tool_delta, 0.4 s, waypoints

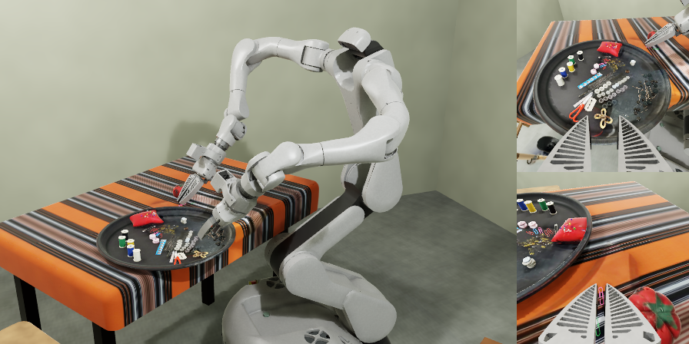R -283 806 1903, -57 74 -35, -53 -1 85, 12. L -145 725 1470, -49 74 46, 69 0 73, 47. Camera 826, 0 34 94, 100 0 0

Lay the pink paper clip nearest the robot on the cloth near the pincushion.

R512499484500500501501 L500500500500500500501
